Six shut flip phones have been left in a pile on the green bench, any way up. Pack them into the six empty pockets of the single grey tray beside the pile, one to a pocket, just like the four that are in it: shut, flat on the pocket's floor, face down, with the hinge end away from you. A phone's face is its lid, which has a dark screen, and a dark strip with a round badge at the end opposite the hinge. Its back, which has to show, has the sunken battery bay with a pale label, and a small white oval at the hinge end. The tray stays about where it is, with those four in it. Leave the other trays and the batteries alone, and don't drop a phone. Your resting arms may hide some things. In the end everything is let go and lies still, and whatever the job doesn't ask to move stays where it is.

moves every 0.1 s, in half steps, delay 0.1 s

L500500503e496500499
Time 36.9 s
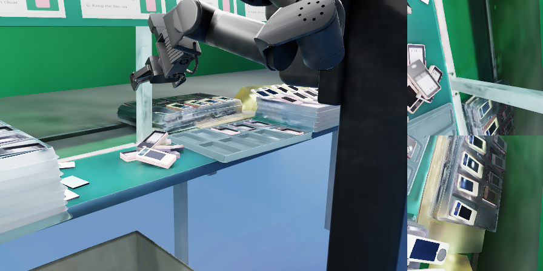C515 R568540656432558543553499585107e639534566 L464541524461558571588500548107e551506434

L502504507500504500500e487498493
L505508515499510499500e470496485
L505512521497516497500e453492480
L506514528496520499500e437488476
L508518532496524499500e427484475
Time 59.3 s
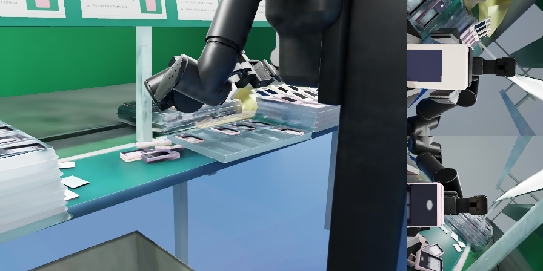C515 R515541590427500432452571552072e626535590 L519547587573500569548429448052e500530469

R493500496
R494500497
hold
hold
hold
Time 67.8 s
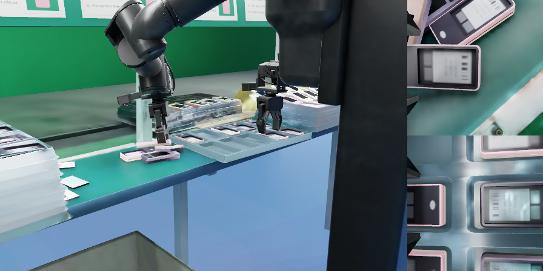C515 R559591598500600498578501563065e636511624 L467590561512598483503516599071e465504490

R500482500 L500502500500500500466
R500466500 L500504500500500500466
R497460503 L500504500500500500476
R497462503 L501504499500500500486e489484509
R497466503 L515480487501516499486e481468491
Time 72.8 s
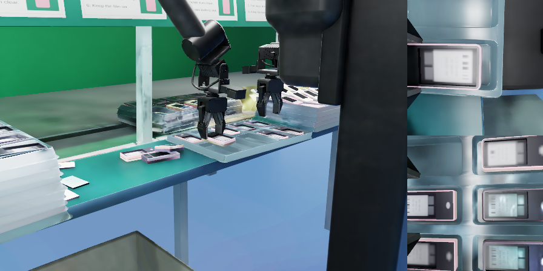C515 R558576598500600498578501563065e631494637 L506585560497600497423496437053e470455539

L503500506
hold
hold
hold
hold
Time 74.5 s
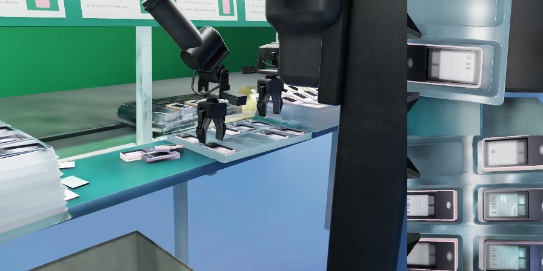C515 R559576598500600498578501563065e631494637 L505588560497600497428496430065e463465530

L452458484501460499500
L444476477499460499500
L443484476497460500500
L444490474499460501500
L447494474497460500500e483508431
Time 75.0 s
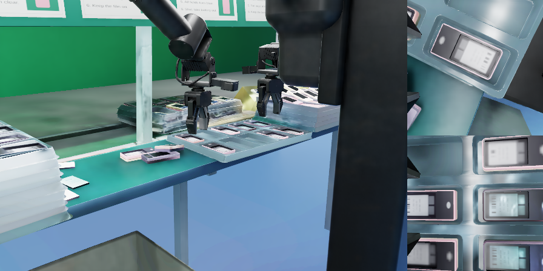C515 R559576598500600498578501563065e631494637 L494580555499600496458496409065e456461514

L451498476497458500500e486512434
L456500480499458499500
L461500480499460499500
L461498483499460501500
L467498485497460500500
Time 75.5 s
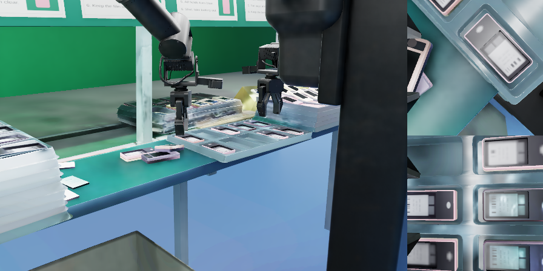C515 R559576598500600498578501563065e631494637 L482579549501600494494494400065e453463500

L471500487497460500500
L473500488499460501500
L478500488497464500500
L487500493499478499500
L489500497500478500500e501518482
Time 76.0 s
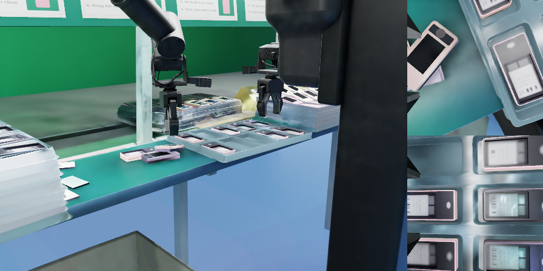C515 R559576598500600498578501563065e631494637 L475579546502600491527491404065e453466494

L489500495499474501500e501520482
L493502493497476500500
L498502496499486499500
L496500496500484500500
L494500494499476501500
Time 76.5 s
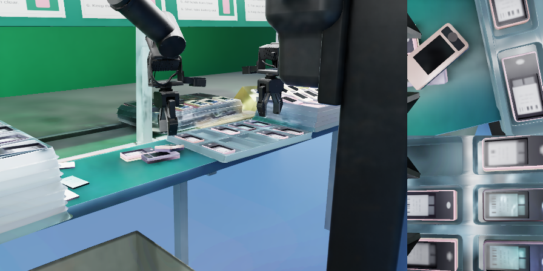C515 R559576598500600498578501563065e631494637 L472579545503600491544490411065e453469491

L494500497497474500500
L494500497497470500500
L493502496497462503500
L499502499496450504500
L504502501496440504500
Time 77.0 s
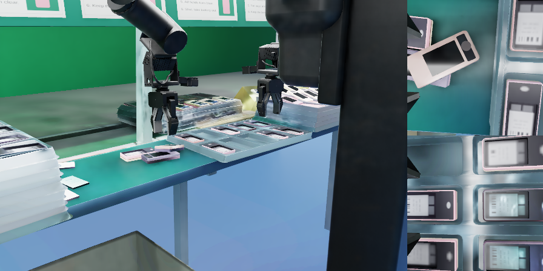C515 R559576598500600498578501563065e631494637 L470579544504599489570489429065e454473490

L506502506499436504500
L506504503499434504500
L507504501499462501500
L508506500500490497500
L507504498
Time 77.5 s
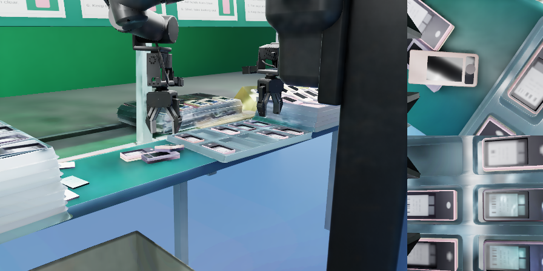C515 R559576598500600498578501563065e631494637 L470579544504599489594492467065e456486490

hold
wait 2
L501514499501502501500
L501528496501504501500
L504534490501506501500
L503530491
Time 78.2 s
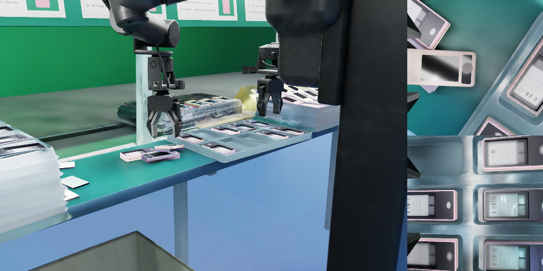C515 R559576598500600498578501563065e631494637 L470582545503600491594494466065e457487489

L504520493e497488506
L503516494e495486509
L494512500
L497512500
L499508499
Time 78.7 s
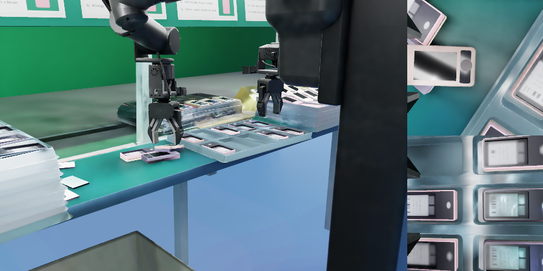C515 R559576598500600498578501563065e631494637 L471587544503600491593494465065e456486490

L501508496
L501510496e497490506
L501512496e497488509
L496508499
L497508500
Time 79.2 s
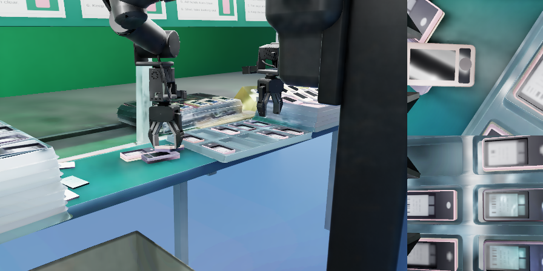C515 R559576598500600498578501563065e631494637 L471589543504600491593494465065e456486491

L500506500
hold
hold
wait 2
R494494500496486507507 L500502497500502500472
R487488499490472513507 L499504499500502500472
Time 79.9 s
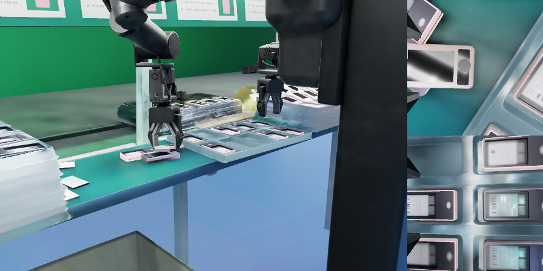C515 R558576597499600497576503565066e631493637 L471590543503600491593494464061e456485492

R488486510492468514505 L500502500500500500481
R485484510493468516500 L500500500500500500486
R486484512493468516500 L500478500507512490486
R485484510493468519500 L503454500515524481486
R485486513496468518500 L494436500518526481490
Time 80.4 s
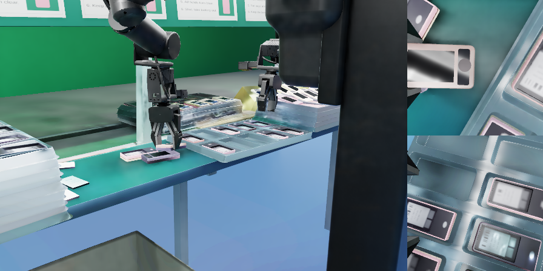C515 R555572596487598485551519584072e632488639 L472588544509599494590490458052e456483489

R488486510496468518500 L494432500518526484490
R486484509496470518500 L496432504521526484490
R486484509498470520500 L500432508521524484490
R485484507498470523500 L503436514521524484490
R486484509499470521500 L509438520524526484490
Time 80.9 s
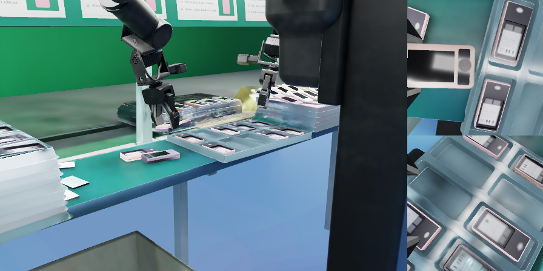C515 R551568596475593474519531593072e633485640 L473572545526596507574485435052e456472473

R487484507499470521500 L516446526525524485490
R486484506499470524500 L522450532524522487490
R489484506501472523500e522498494 L528458538525524488490
R489484503502472524500e524500492 L528464543528524488490
R490486499501472525500 L534474543527522487490
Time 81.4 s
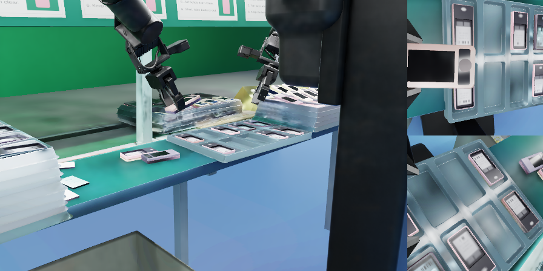C515 R546564597464586465485532594072e636483640 L480559553542588521555493417052e458470467

R492486500501472525500 L535482544528522488490
R493488502502474524500 L538486547529522489490
R493490499502476524500 L539488546528522491490
R493490499502476527500 L541488547528522491490e495530526
R492490500504476528500 L541488547529520489490e496534527
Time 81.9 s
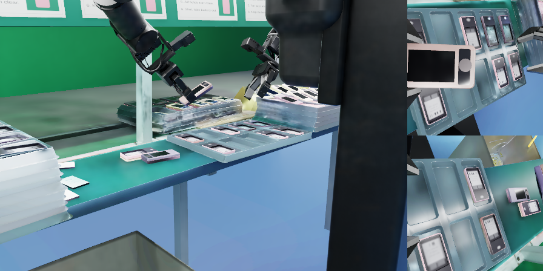C515 R542560596454576455454522586072e641481638 L490554566556576533538512408052e457473471

R493492502505478527500 L541492544532518489490
R493492502505478527500 L538494542532518492490
R494492503505478527500 L535492539531518494490
R494492503506480528500 L533490537532518492490
R493492502506482528500 L532492536534516494490
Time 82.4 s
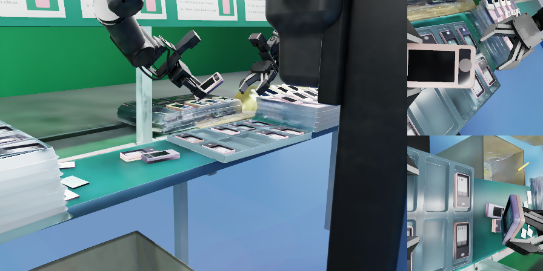C515 R538555596445564447432502573072e645482636 L500551577568559543524537410052e456480479

R493494502506482528500 L529494533534514494490
R490494502506482531500 L529492530534512494490
R489494500508482532500 L526494528535512495490e512544531
R490494499509482531500 L525494526535512495490e513546529
R487492499509484531500 L522496526534508494490
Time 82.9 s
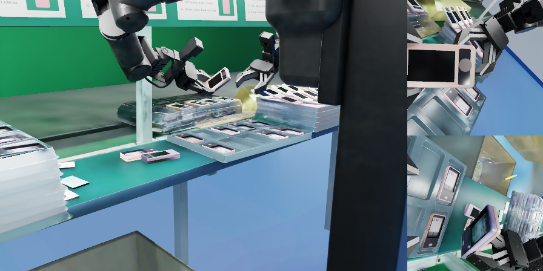C515 R535551595438551440423475559072e645484635 L507548585576540550516564425052e457489488

R487492499508486532500e490528496 L520496522535508495490
R486492500509488534500e489530495 L519494521537506496490
R486494500509490534500 L516494518537504496490
R486492498511488532500 L515494517537504496490
R484492499512490534500 L512496514537504496490
